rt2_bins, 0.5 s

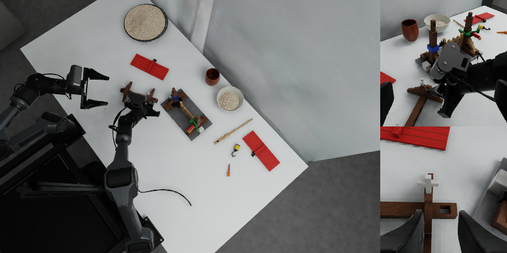R 366 156 58, 66 37 -66, 52 -86 4, 34. L 241 230 243, 72 -56 -41, -61 -80 2, 99. Camera 259 -277 1132, 16 20 -97, 77 -64 0

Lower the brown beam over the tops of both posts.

0 128 133 123 133 128 128 168 131 128 130 131 121 124 0
